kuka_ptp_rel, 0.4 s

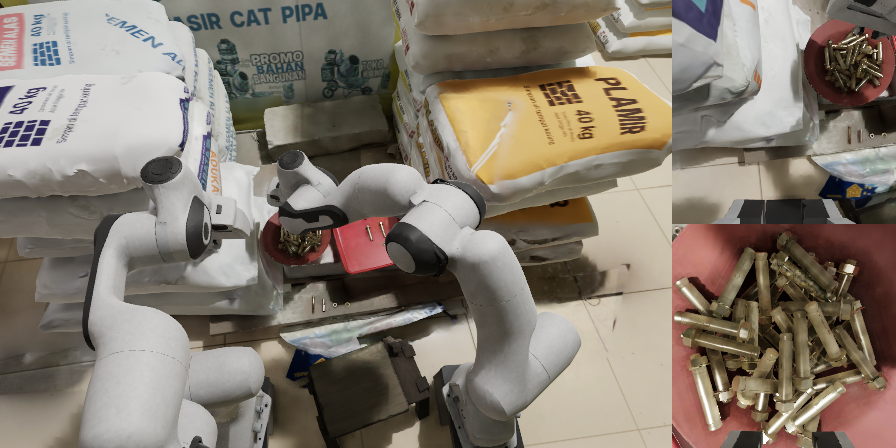R joints 34 45 8 -92 -11 137 -69, 530 134 195, 4 -1 -100, 32 95 0, 23. L joints 7 -50 -6 -158 -5 111 52, 302 322 473, 5 0 -100, -3 -100 0, 17. Camera -152 43 1302, 50 -1 -87, -5 -100 -2

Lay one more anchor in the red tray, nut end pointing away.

R: PTP_REL {A1 0.06, A2 0.11, A3 -0.03, A4 0.12, A5 0.05, A6 -0.05, A7 -0.02}
R: GRIP(24.3)
L: GRIP(18.0)
